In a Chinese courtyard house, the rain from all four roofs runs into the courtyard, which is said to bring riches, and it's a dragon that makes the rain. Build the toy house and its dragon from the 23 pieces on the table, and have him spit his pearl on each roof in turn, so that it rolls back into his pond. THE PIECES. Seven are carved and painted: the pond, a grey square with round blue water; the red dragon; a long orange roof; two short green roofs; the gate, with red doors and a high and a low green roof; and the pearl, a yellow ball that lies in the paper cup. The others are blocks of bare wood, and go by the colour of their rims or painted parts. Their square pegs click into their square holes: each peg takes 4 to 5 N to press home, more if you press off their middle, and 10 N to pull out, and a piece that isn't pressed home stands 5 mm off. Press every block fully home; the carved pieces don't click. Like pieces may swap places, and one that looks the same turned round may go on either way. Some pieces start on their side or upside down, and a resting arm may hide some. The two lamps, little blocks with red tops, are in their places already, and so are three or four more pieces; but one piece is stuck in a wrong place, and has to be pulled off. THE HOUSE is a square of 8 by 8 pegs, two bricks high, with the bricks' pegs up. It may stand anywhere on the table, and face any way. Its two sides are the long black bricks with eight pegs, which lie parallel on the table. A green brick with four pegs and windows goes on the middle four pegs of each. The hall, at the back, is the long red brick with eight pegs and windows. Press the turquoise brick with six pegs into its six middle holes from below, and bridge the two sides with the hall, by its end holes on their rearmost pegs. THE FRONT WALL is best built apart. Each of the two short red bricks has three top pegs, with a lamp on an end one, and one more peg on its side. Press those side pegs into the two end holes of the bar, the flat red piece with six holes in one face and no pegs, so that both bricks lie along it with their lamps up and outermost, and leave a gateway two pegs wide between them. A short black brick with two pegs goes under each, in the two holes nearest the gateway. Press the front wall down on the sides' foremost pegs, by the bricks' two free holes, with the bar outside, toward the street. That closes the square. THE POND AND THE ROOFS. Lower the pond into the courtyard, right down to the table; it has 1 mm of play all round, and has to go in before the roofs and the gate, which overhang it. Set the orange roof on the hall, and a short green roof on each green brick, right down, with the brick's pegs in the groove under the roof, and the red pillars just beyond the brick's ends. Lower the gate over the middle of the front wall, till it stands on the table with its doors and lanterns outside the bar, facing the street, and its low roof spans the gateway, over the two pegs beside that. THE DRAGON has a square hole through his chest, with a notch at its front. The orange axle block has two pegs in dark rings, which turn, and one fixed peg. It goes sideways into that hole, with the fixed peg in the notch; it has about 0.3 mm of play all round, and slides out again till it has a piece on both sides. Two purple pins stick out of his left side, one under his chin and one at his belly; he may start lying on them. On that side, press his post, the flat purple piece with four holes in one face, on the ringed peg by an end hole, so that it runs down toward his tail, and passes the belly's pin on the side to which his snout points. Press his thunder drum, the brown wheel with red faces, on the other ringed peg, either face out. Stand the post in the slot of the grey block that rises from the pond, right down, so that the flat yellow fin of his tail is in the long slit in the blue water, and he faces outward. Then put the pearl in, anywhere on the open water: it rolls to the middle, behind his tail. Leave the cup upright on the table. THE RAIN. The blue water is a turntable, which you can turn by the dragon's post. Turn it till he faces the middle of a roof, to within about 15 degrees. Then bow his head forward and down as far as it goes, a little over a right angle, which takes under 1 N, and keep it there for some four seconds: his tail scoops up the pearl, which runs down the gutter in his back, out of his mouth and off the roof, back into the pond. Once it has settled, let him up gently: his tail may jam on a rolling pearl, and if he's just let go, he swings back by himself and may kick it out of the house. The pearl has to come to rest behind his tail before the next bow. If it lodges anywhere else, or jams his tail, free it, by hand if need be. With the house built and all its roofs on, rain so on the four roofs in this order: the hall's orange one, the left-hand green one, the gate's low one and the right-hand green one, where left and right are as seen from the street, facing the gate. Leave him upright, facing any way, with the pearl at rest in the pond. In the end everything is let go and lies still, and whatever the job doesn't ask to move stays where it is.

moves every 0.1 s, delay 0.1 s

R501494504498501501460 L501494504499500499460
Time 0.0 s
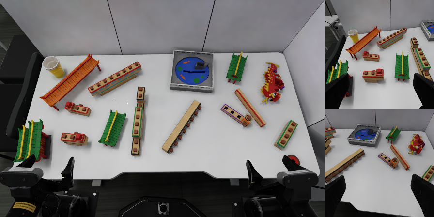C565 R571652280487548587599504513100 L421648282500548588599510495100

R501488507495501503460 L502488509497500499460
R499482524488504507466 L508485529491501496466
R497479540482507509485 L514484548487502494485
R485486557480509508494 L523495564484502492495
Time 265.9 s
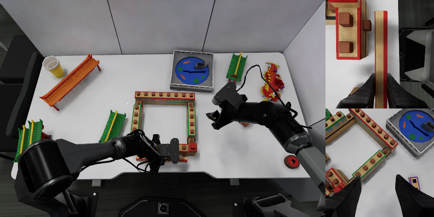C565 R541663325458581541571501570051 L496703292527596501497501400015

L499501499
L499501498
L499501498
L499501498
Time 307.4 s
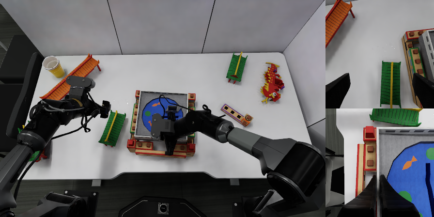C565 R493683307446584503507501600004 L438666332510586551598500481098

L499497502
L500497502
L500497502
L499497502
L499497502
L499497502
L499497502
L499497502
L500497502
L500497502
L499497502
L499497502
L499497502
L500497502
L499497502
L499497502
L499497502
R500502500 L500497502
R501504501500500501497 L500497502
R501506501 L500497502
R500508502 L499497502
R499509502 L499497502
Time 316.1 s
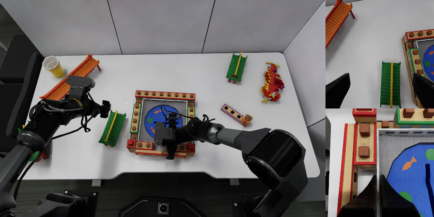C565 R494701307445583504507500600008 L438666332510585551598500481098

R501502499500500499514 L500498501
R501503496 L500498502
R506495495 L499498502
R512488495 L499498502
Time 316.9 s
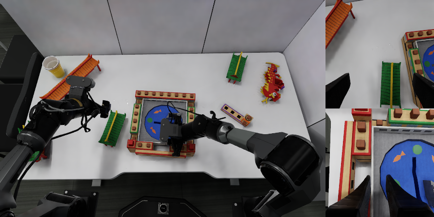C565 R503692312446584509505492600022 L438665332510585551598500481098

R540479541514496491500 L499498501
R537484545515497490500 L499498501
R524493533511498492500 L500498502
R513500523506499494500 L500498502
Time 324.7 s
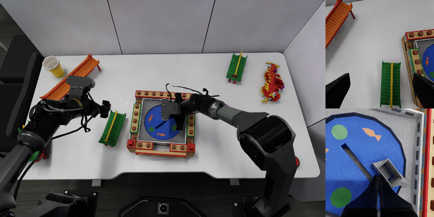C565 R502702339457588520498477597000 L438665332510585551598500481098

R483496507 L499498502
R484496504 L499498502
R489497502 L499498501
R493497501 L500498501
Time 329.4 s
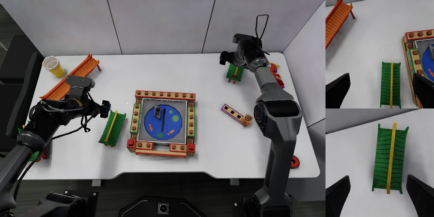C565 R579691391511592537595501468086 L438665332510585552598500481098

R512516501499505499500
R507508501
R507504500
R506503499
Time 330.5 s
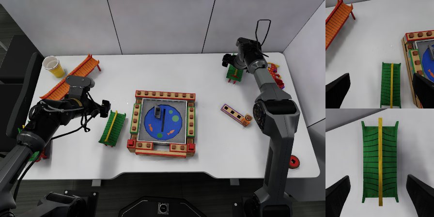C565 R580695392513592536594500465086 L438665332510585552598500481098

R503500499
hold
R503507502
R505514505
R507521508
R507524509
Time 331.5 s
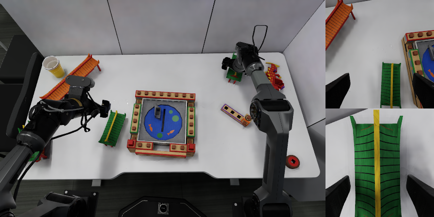C565 R583706395513593535593500464086 L438665332510585552598500481098

R501500502
R501499501
hold
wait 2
R501499500501500500460
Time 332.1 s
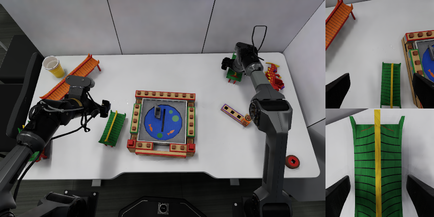C565 R583706396513593536593500464079 L438665332510585552598501481098

R501500500500500500460
R501500500500500500460
R501499499500500500460
R500499499500500500460
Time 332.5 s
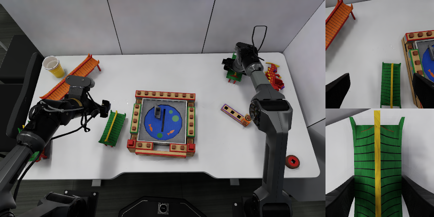C565 R583706396513592536593500464066 L438665332510585552598501481098

R500499499500500500460
hold
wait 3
R500490499
R500482499
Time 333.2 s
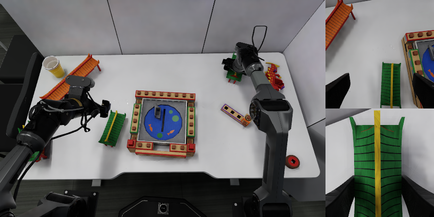C565 R583706396513592536593501464066 L438665332510585552598501481098

R491468487498499495490
R481457477496498490490
R469458457495496480490
R457467441494494474490
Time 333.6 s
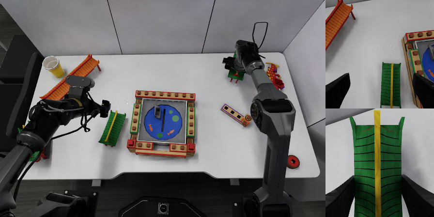C565 R580696390522592533594490466066 L438665332510585552598501481098

R455476431497490470490
R458480428501488470490
R460480431505486477490
R458479434508485485490
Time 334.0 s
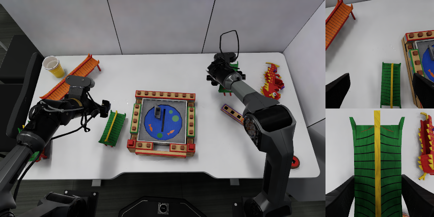C565 R564689365545582535589459482066 L438665332510585552598501481098

R452482438507487499490
R447487439505490510490
R441490441500495522490
R437493441496499529490
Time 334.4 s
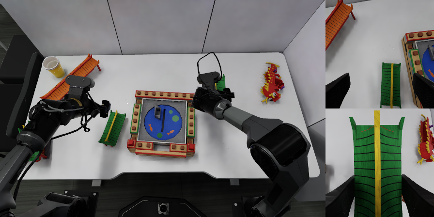C565 R547684345535582546593464493066 L438665332510585552598501481098

R440497446493501531490
R445500450492502529490
R459507463494502521490
R472512474495502515490
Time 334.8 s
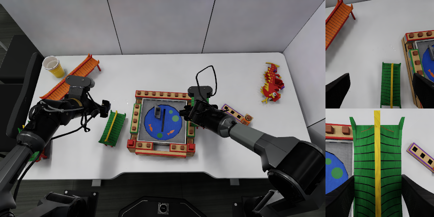C565 R530684329508591540600494494066 L438665332510585552598501481098

R485515486497502508490
R492514494499501504490
R495509497
R497506498
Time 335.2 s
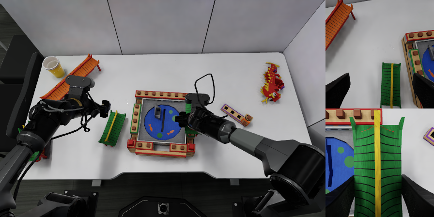C565 R527687326502592538600501492066 L438665332510585552598501481098

R498504499
R498503499
R498503499
R498503499
R498503499
R499502499
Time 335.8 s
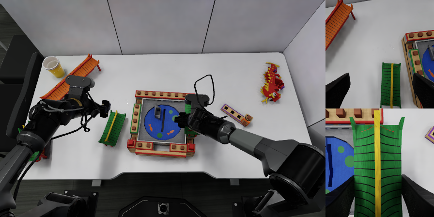C565 R527688326502592538600501492066 L438665332510585552598501481098

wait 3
R498501500
R497502500
R497501500
R498500500
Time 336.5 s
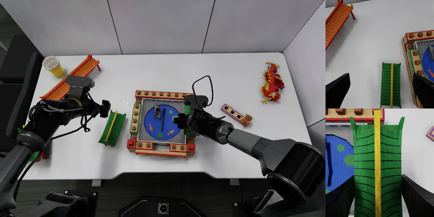C565 R526689326503593538600500492066 L438665332510585552598501481098

R498499501
R499499501
R499499501
R499499501
R499499501
R499499501
R499499501
hold
hold
hold
R500499501500500501490
R499499500
R499498500
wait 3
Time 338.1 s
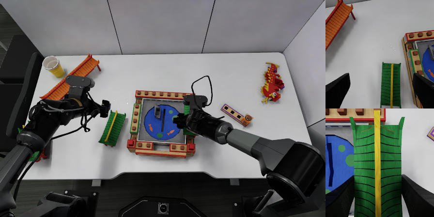C565 R526689326502592538600501492066 L438665332510585552598501481098

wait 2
R501501500
R501503500499500501490
R501506500
R501508500
R502511500
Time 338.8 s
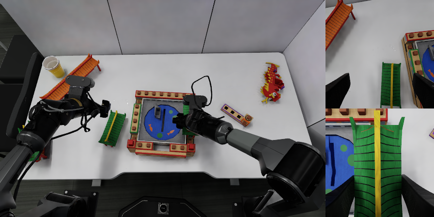C565 R524689326500592538600503493066 L438665332510585552598501481098

R504513499
R505512499
R505512499
R505512499
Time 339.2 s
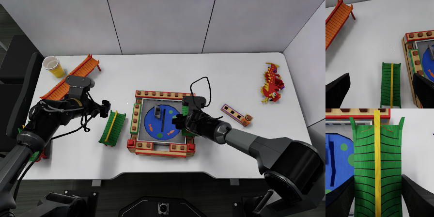C565 R524692326500593538600503493066 L438665332510585552598501481098

R505513499
R505513499
R505514499
R506515498
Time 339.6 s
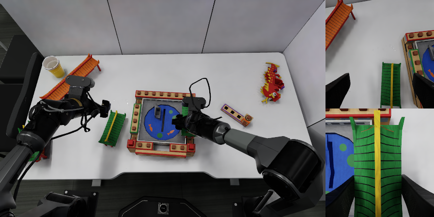C565 R524693326500592539600503493066 L438665332510585552598501481098

R500500500500500500490
hold
R501501499
hold
R506502498499501498490
R510504497497502497490
R513505496497502496490
R514507494496502495490
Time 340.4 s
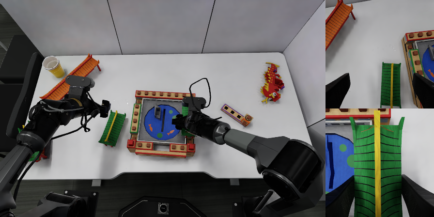C565 R524693326500592539600503493066 L438665332510585552598501481098

R513506495496502496490
R513506495496502496490
R513506495497502496490
R513506495497502496490
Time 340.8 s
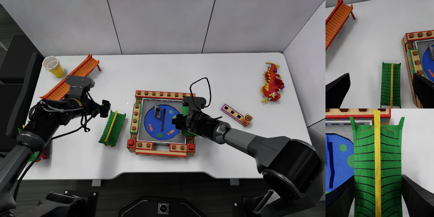C565 R524693326499592538600504493066 L438665332510585552598501481098

R513506494497502496490
R513506494497502496490
R513507495497502496490
R513506495497502495490
R513506495497502496490
R513506495497502496490
R513506495497502496490
R513506494497502495490
R513506495497502496490
R512506495497502496490
R512506495497502496490
R512506495497502496490
R512506495497502496490
R512506495497502496490
R512506495497502496490
R511506495497502496490
R510506495497502496490
R504503497
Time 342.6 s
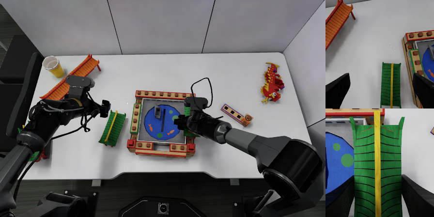C565 R528694325504593536600499490066 L438665332510585552598501481098

R497502499
R496501499
R496501499
R498503499
R500505500
R501507500500500500490
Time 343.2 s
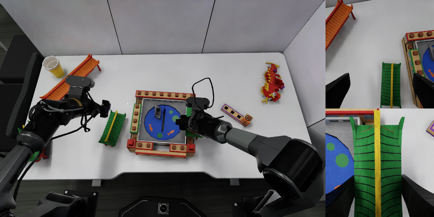C565 R529694325505593535599499490066 L438665332510585552598501481098

R498508500
R496509500
R500500500500500500490
hold
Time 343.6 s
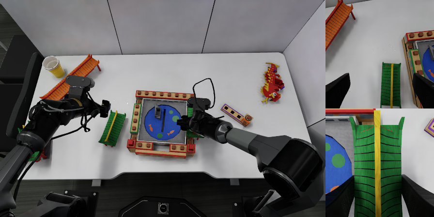C565 R530694325506593535599498490066 L438665332510585552598501481098

hold
hold
R499494500
R499486500
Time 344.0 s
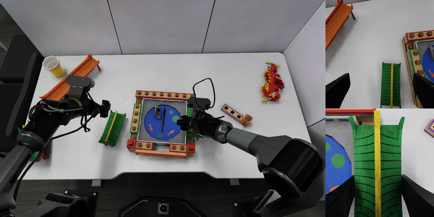C565 R530694325506594535599497490066 L438665332510585552598501481098

R499477500
R497469501
R487472502504498504490
R478477504506496506490
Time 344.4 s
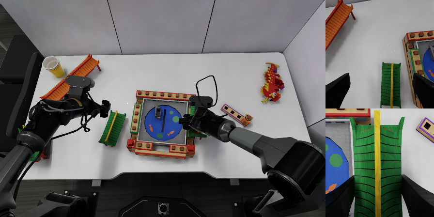C565 R532689324509594532599495487066 L438665332510585552598501481098

R476486506507496507490
R476492507507496507490
R480496508506496507490
R483500508506496506490
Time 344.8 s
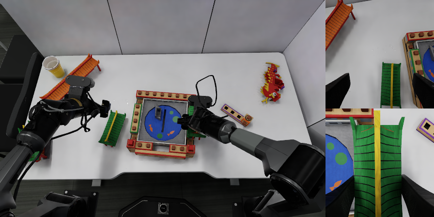C565 R530688324507594534599497488066 L438665332510585552598501481098

R484500507505496505490
R486499507504497504490
R486496506504497504490
R486496506504497504490
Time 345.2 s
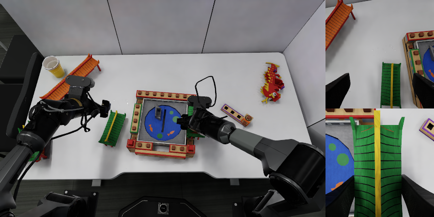C565 R529689324506594534599498488066 L438665332510585552598501481098

R486496506504497504490
R486496506504497504490
R486496506504496504490
R486496506504496504490
R488496506504497503490
R489496505503497503490
R489496505503497503490
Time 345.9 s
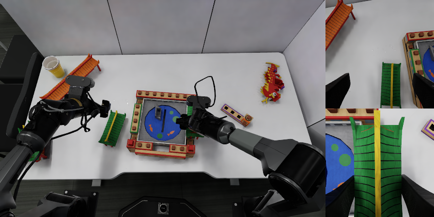C565 R529690324505593535599498489066 L438665332510585552598501481098

R490495505503497503490
R490495505503498503490
R490495505503498503490
R490495505503498503490
R490495505503497503490
R490495505503497503490
R491496504503498503490
R492496504503498503490
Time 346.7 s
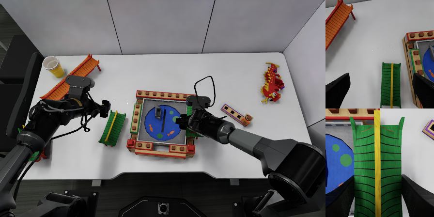C565 R528689325504593536599499490066 L438665332510585552598501481098

R492496504503498502490
R492496503502498502490
R493496503502498502490
R493496503502498502490
